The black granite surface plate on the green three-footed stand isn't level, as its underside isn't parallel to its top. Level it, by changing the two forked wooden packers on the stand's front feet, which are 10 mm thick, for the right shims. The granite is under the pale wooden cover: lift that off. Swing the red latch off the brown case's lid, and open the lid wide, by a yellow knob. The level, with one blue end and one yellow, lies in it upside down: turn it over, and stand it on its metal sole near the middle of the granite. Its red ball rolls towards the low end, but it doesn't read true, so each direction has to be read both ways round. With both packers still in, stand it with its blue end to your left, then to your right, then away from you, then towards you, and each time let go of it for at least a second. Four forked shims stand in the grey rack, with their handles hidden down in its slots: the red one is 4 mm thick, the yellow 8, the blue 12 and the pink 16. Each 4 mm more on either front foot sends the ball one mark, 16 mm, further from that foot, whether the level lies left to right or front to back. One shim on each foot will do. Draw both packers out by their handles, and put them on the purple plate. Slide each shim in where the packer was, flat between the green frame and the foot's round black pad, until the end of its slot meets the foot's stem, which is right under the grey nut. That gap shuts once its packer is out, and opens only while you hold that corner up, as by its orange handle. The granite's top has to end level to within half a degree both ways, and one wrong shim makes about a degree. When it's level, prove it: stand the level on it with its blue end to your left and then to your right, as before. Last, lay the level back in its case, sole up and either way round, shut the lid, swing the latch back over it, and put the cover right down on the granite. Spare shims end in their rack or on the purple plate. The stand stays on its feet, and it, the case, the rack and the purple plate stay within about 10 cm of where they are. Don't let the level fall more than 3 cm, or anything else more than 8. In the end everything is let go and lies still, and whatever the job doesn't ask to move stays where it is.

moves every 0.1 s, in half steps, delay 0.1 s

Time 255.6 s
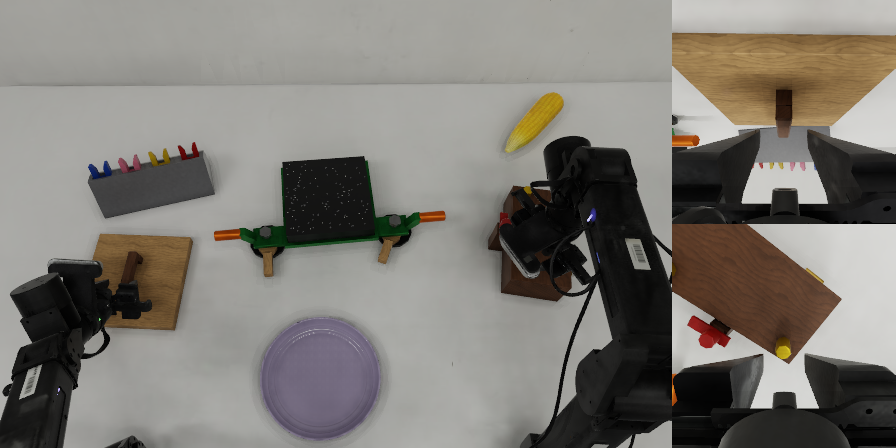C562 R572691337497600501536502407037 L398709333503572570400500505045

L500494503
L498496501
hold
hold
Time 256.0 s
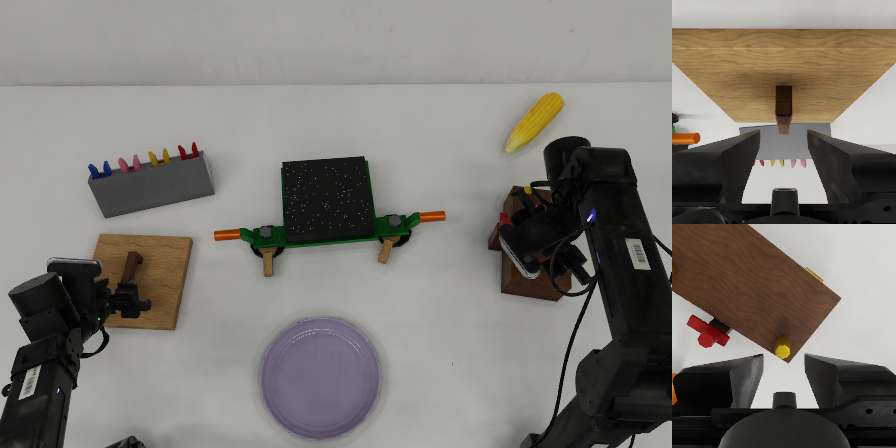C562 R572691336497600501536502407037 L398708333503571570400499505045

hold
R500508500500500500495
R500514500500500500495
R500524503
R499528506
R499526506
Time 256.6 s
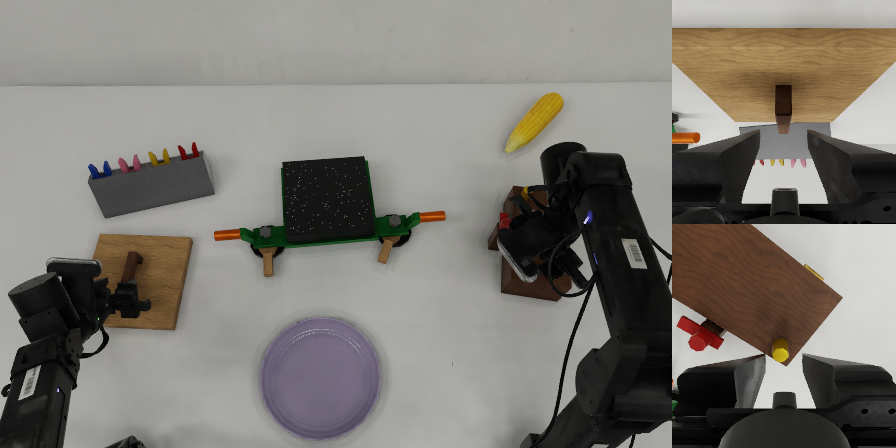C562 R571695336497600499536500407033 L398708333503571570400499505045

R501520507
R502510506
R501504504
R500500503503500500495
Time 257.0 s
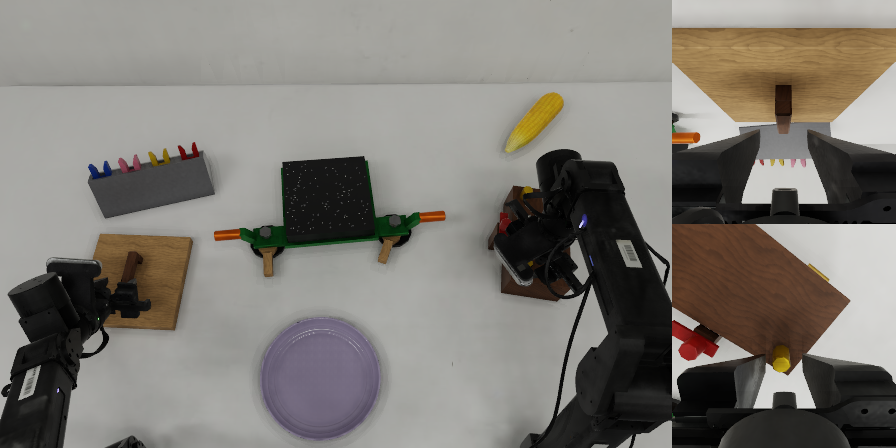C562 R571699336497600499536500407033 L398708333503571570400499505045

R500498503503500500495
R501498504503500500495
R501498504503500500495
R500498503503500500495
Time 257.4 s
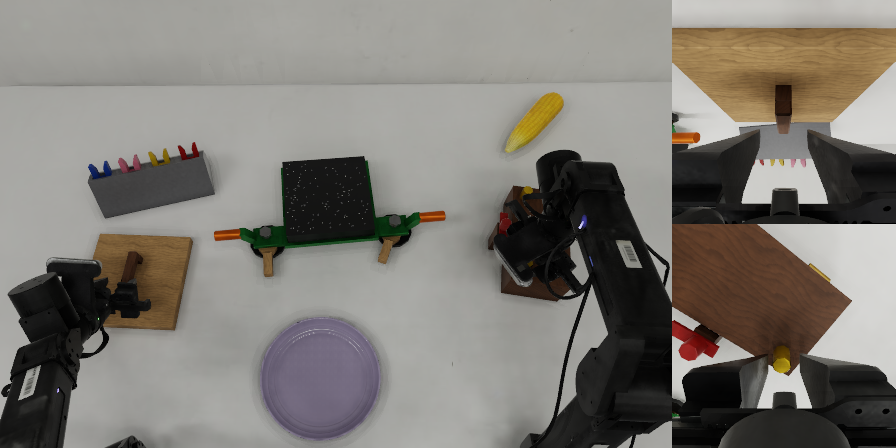C562 R571699336497600500537501407027 L398708333503571570400499505045

R501498502503500500495
R500500500500500500495
R500500500500500500495
R500500500500500500495
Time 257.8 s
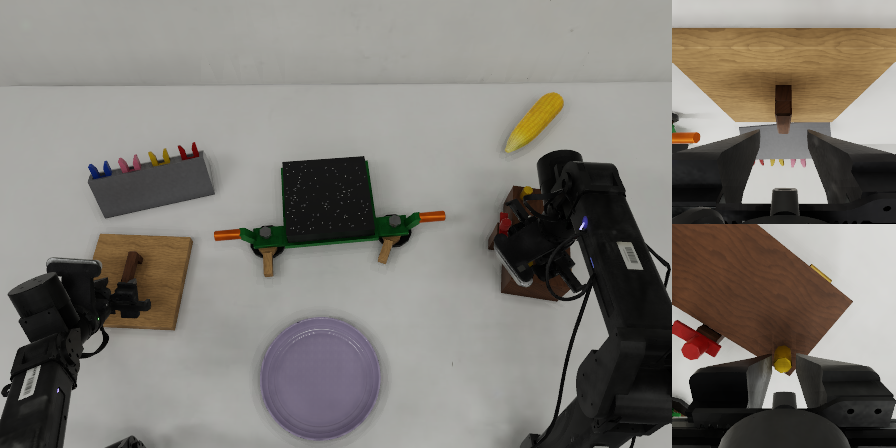C562 R571698336497600501537502407020 L398708333503571570400499505045

R500500500500500500495
R502500499500500500495
R502500499499500498495
R502500499499500498495
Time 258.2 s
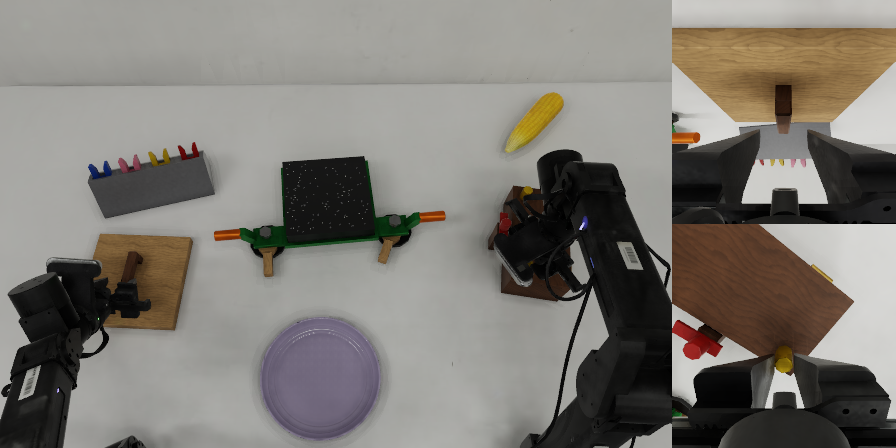C562 R571698337496600501537502407017 L398708333503571570400499505045

R502500499499500498495
R503496497501500502508
R504492499504500505500
R512476498513502513500
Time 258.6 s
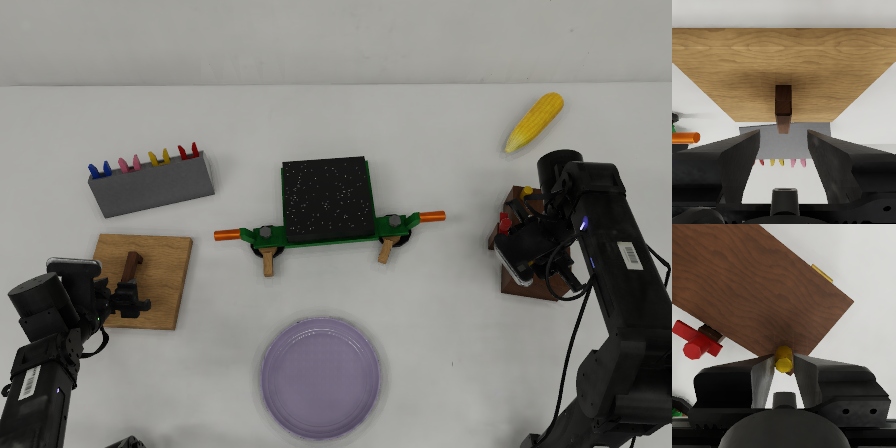C562 R571698337495600502537504407017 L398708333503571570400499505045

R517464499522504521500
R532452497531508529500
R540448495536512535500
R552454494538516536500
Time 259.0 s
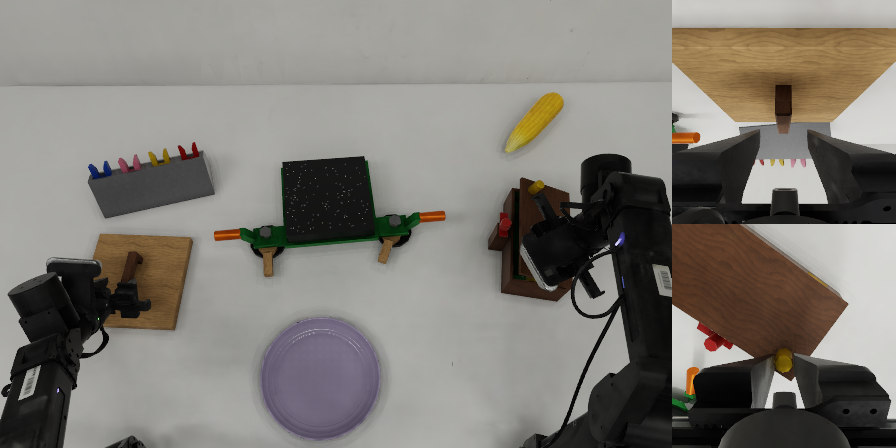C562 R576690336480596518530524408017 L398708333503571570400499505045

R556460493536520538500
R560474492530526540500
R564482489527528542500
R565496491521532545500
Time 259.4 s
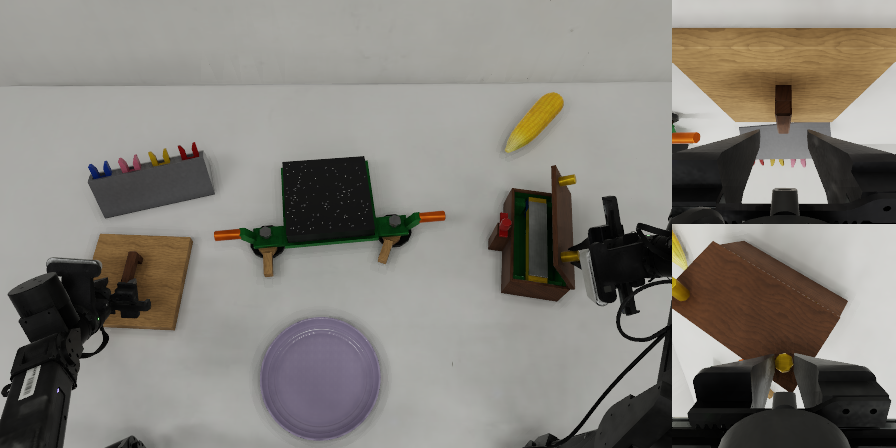C562 R589683333461581544505549413017 L398708333503571570400499505045

R565506491515534547500
R560518492508534548500
R559528490503534547500
R549534493498532545500
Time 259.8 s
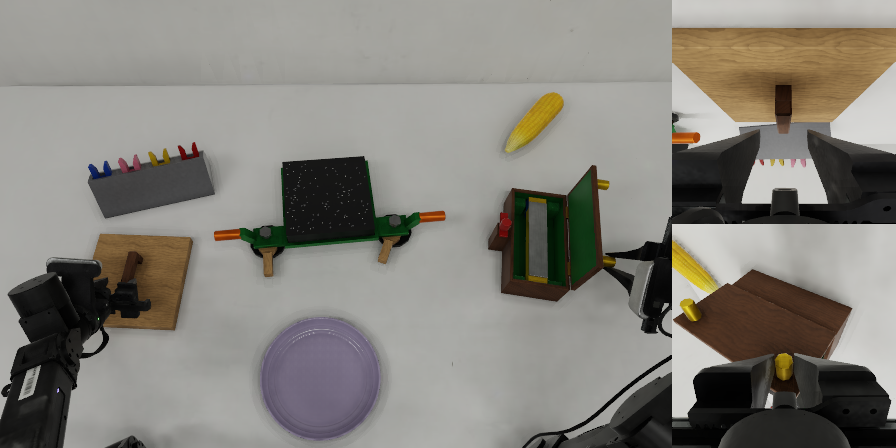C562 R605685331451561562467552422017 L398708333503571570400499505045

R540538495494528544500
R529534497492522538500
R520528499493518532500
R508518501495512522500
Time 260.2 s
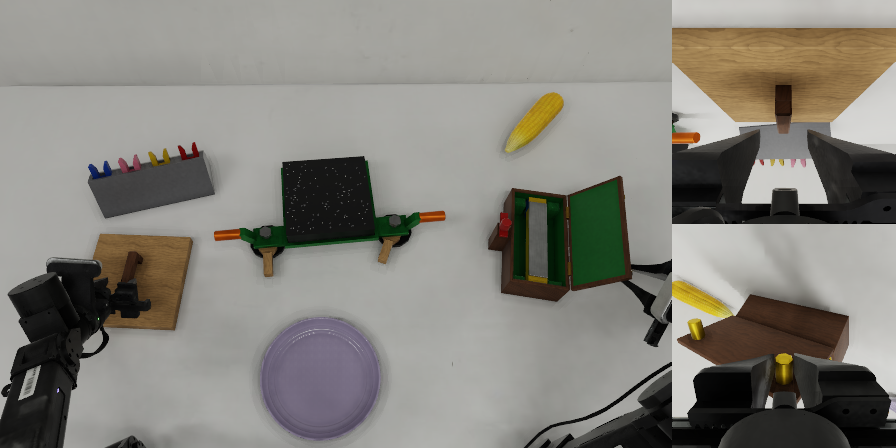C562 R612692330448553567446540426017 L398708333503571570400499505045

R504510502497508515500
R501504502498504510521
R500500503501502507521
R500496503501502504513
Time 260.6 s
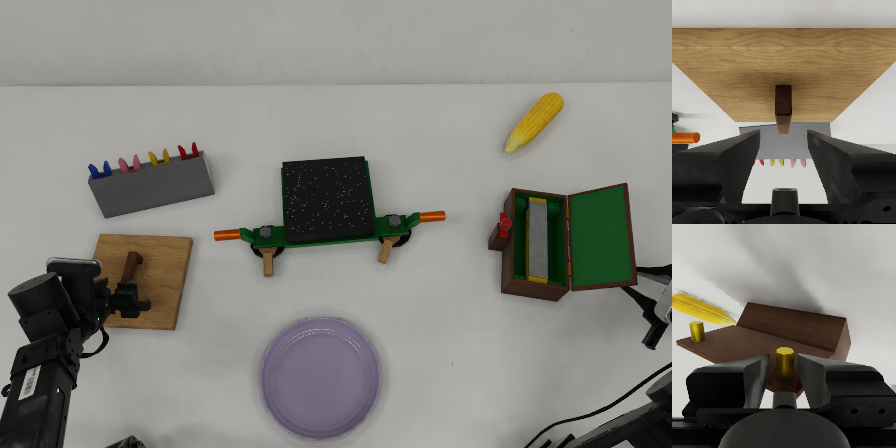C562 R614695329447551567440534427030 L398708333503571570400499505045

R500496503
R506492495
R511486488
R524474470
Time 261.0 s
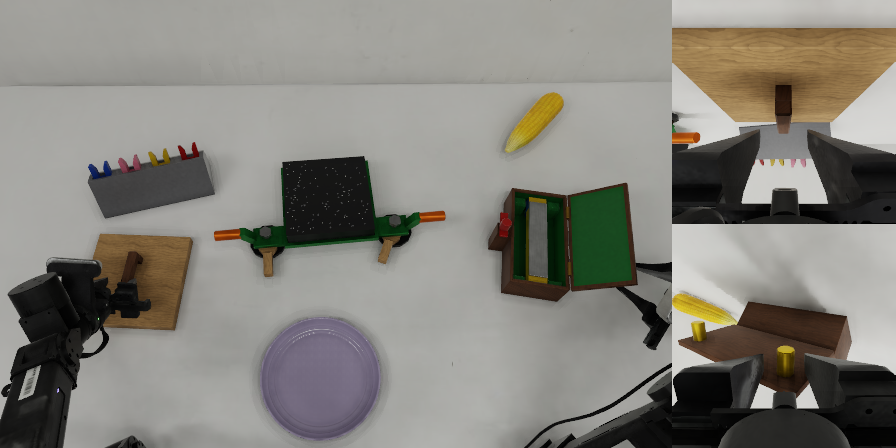C562 R615693328447550568439533428037 L398708333503571570400499505045

R534466456500502500500
R533454452494512499508
R524446457487518497508
R500442484477528498505
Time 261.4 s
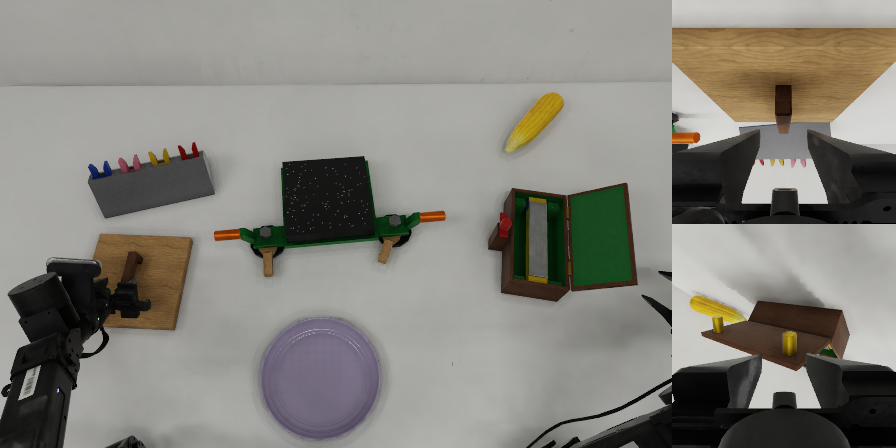C562 R621685321452552571435533432044 L398708333503571570400499505045

R479444509467538501500
R464464535461544503500
R459484547460550505500
R456500554458554506500
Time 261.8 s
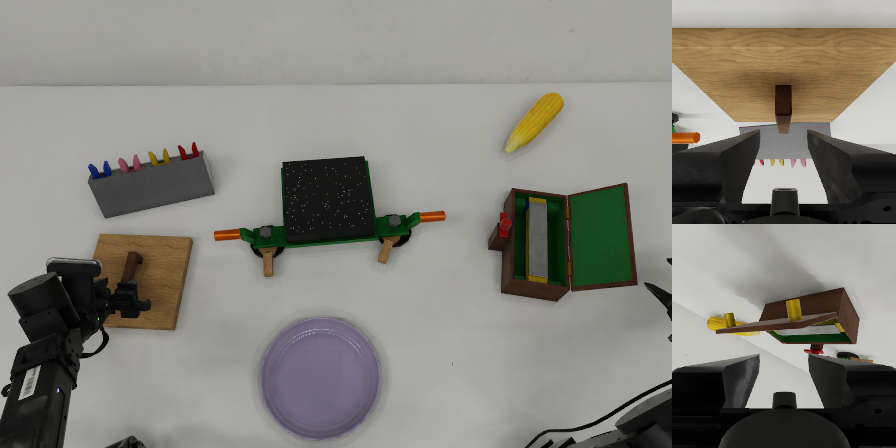C562 R613676326468568566421519442045 L398708333503571570400499505045

R456502560460556505500
R454504561460556502500
R452502561460558502500
R452498561462558501500
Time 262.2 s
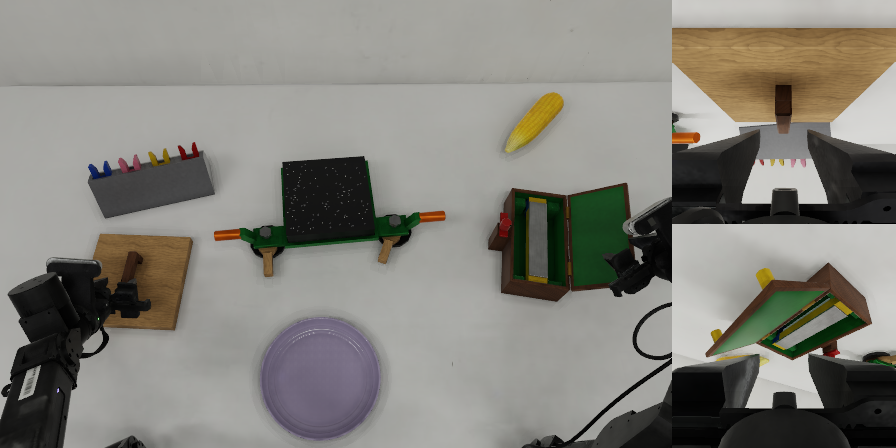C562 R603677336483582554408507462045 L398708333503571570400499505045

R450502559460558502500
R454518551460558502500
R459530544460556502500
R468546534462554501500
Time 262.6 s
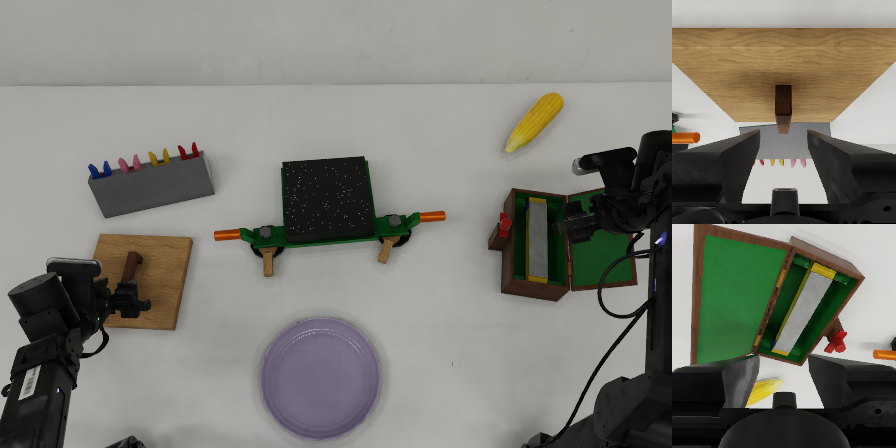C562 R592679348497594533400500492045 L398708333503571570400499505045

R475558529463550499500
R484548518473540499500
R491534515482530497500
R500512510495516497500
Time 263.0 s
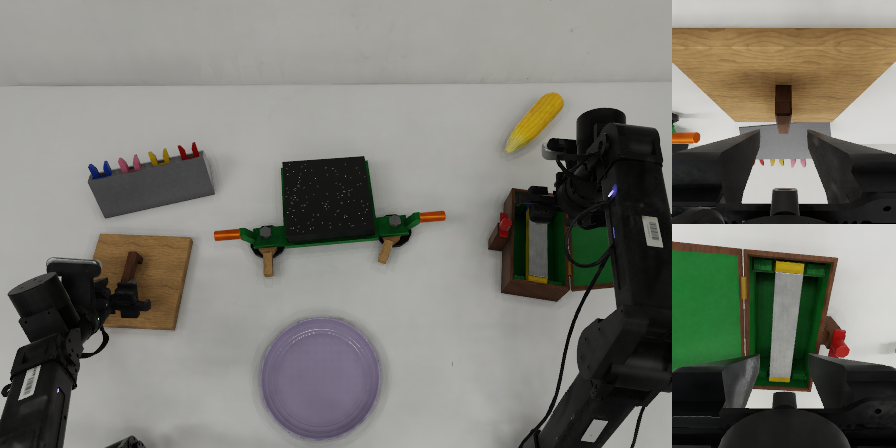C562 R587689353502599511402500518045 L398708333503571570400499505045

R505504506499508496500
R505500506
R505498506
R506500508
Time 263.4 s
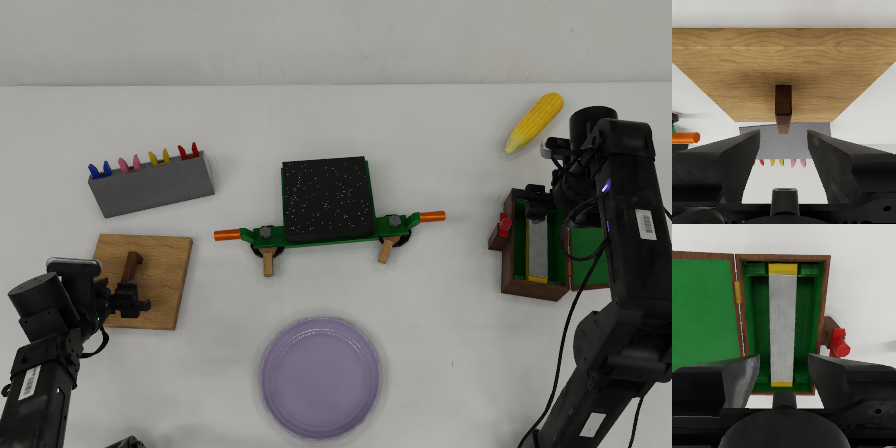C562 R587690353502600508403501523045 L398708333503571570400499505045

R506500508
R504500507
R502500506
R501500504
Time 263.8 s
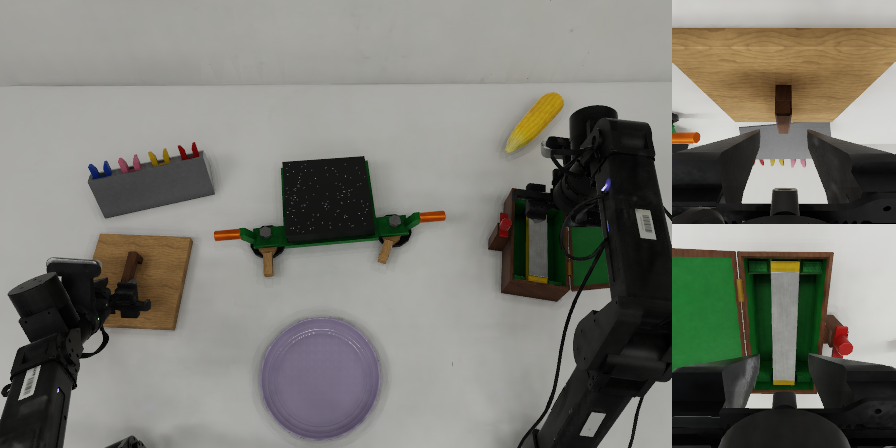C562 R587690354504600508403502524045 L398708333503571570400499505045

hold
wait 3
R500510500
R500520500
R498538501
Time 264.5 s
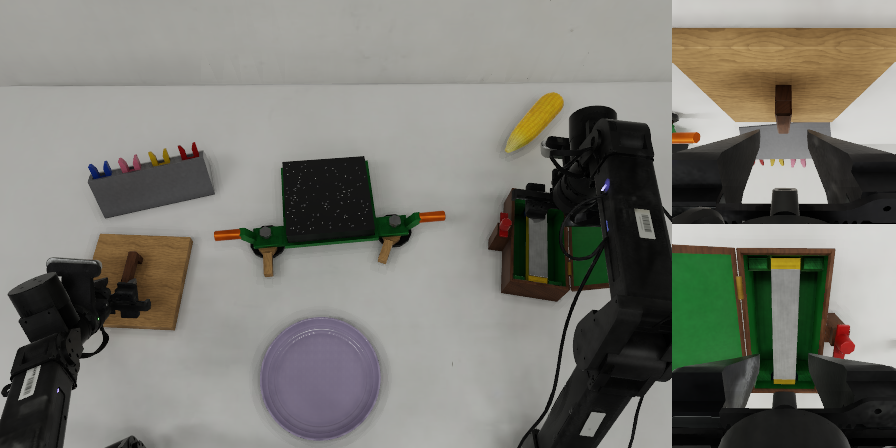C562 R588691354504600509403502524045 L398708333503571570400499505045

R500548503
R501550504
R499548506
R499540506
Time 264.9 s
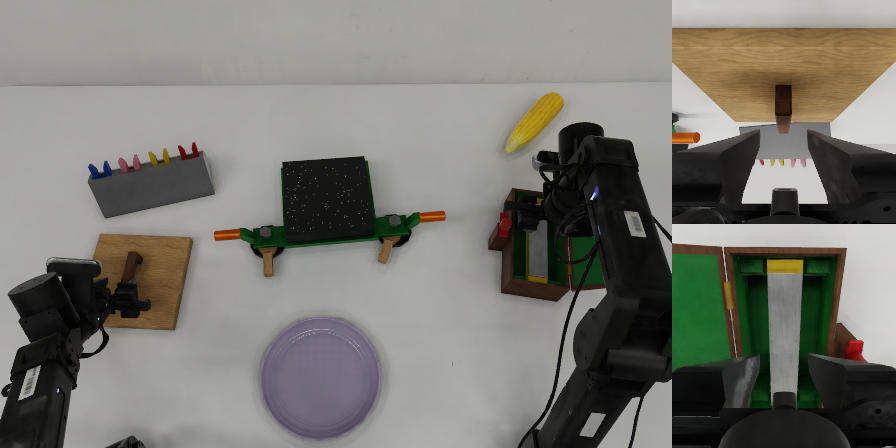C562 R587701354504600507403502524045 L398708333503571570400499505045

R501534504
R501526504
R500522503
R500516500
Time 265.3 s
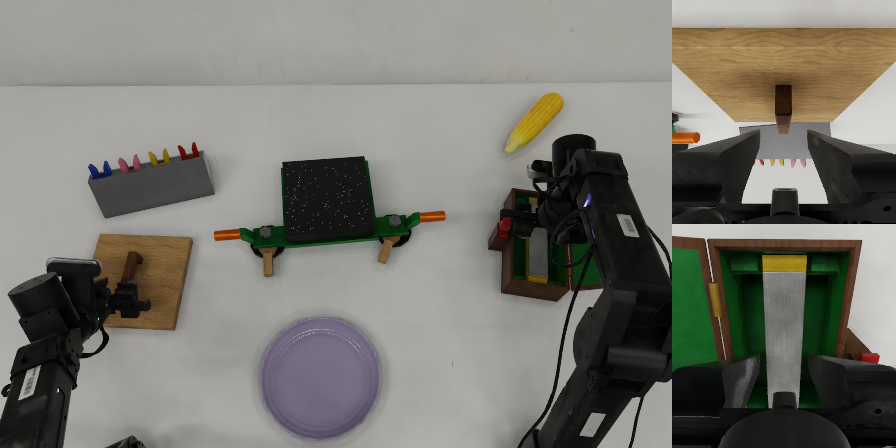C562 R587707355504600509403502524045 L398708333503571570400499505045

R499512498
R500506500500500500460
R500502500500500500460
R499502498500500500468
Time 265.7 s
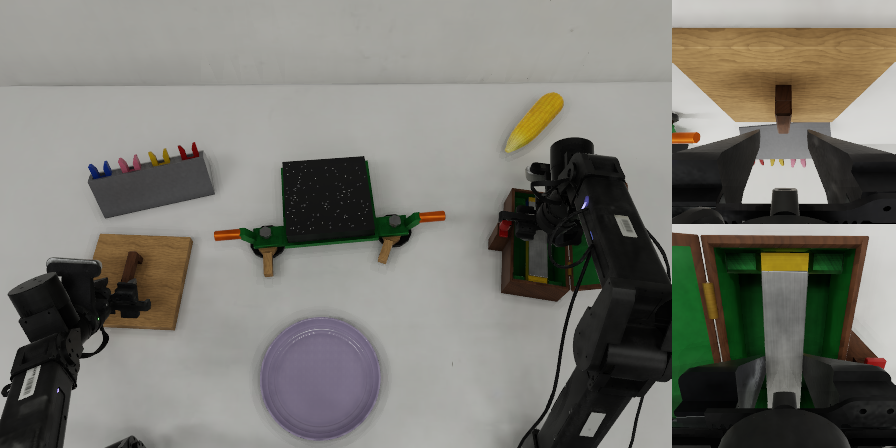C562 R587709355504599509403502524032 L398708333503571570400499505045

R499502498500500500469
R500502497500500500469 L511488501498504494513
L523478502494506487513
R499494498 L551460502487512472507
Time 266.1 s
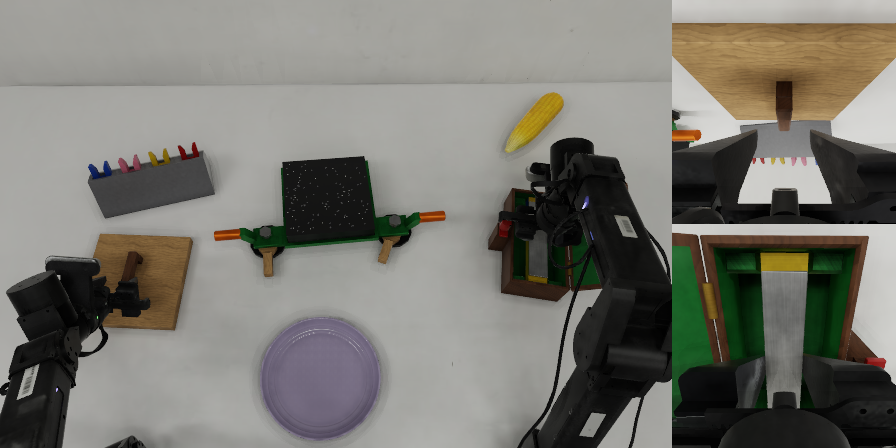C562 R587709355504599510403502524032 L399705334506571570400501507057

R499486498 L575450500481516461500
R500468497 L598444499476520452500
R500450497 L610446498472522448500
R497426500504500502490 L614446497471522446500
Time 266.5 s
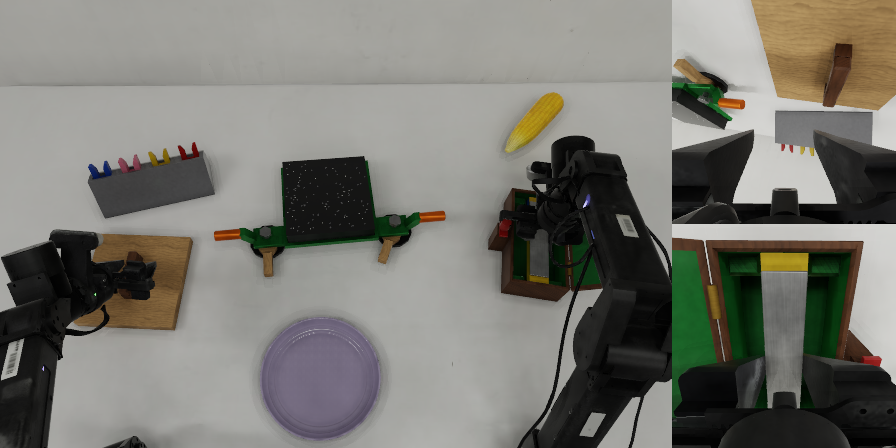C562 R587705355504600509403502524032 L415694337533573560406528518057

R495412497507498502490 L614444497471520446500
R475404492519494505490 L612440498471520446500
R455406490532490507490 L611438499471520446500
R427420490546484511490 L610436498472522448500
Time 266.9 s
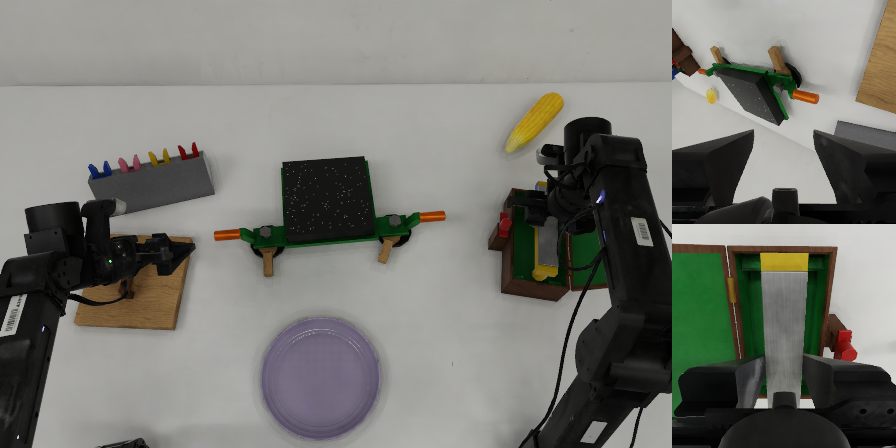C562 R584690353503598518402499522032 L438684338564565542424560523057

R412432494557482513490 L610436498472522448500
R404438496563480513490 L608434499472522448500
R402436501565480513490 L608432502472522448500
R406434505564482515490 L600434505475520451500
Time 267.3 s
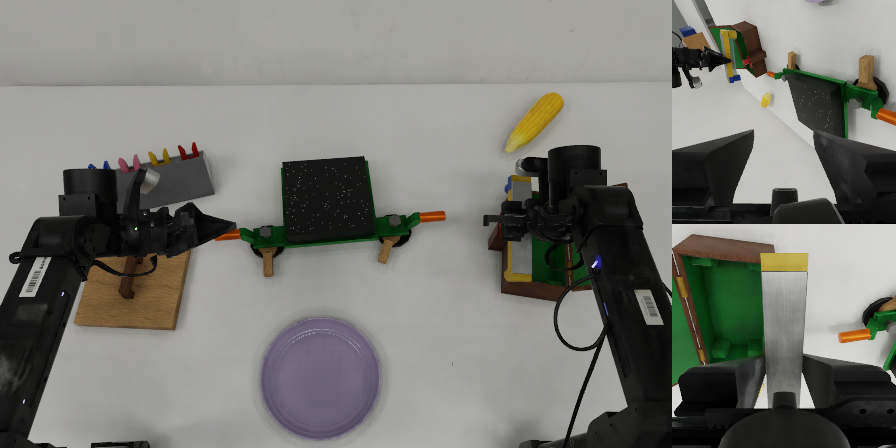C562 R569683347493590544401489508032 L457673339584548525447582522057

R411432506562484516490 L593438506477518454500
R432440509551488512490 L568452504482514466500
R454446510539492509490 L548466505488510476500
R480458514525498505490 L523486502491504489500
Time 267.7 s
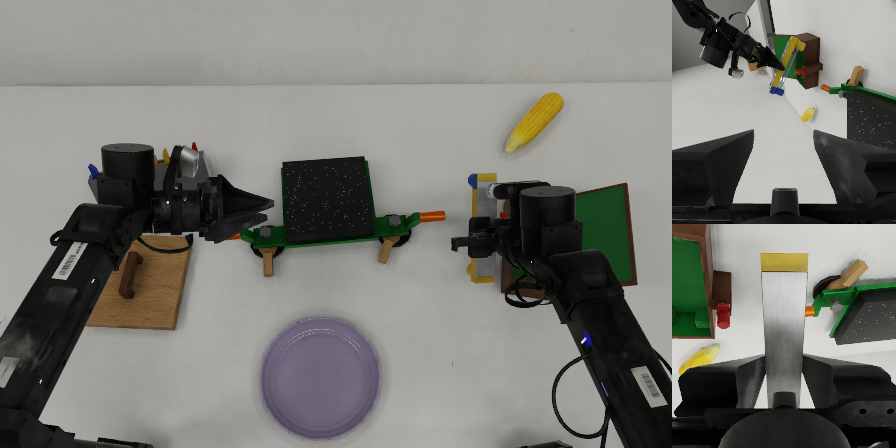C562 R554677344482573566402481494032 L474662339596526511472595516057

R493466514518500503490 L508498501495502494500
R500472513513502503490 L503504500
R499472511513500503490 L502504499
R498472510513500503490 L500504500
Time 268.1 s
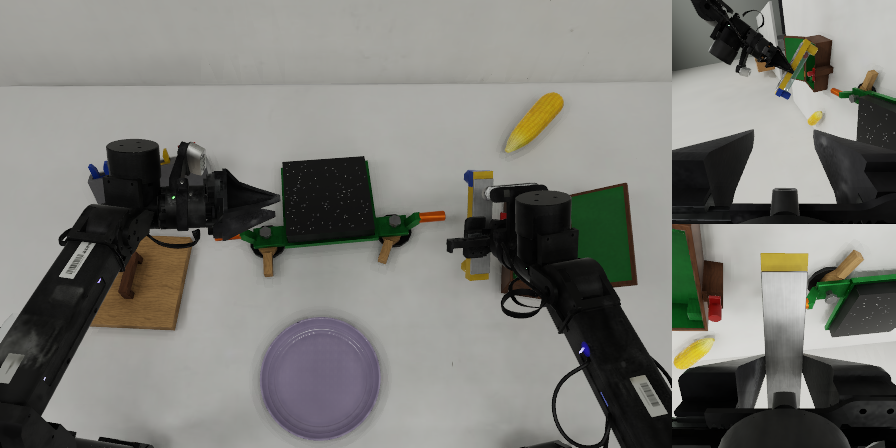C562 R553676344481570569402481493032 L476661340597522509476596514057

R496472511513500503490 L500506500
R498478510510500502490 L500506500
R499486506 L500504500
R500490503
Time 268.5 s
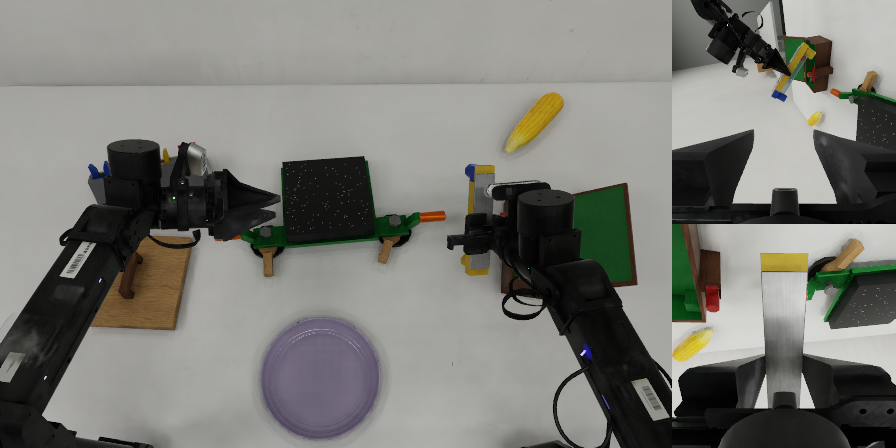C562 R553674345481567572402480492032 L476661340597522509477596514057

R498492501
R498496501
hold
hold
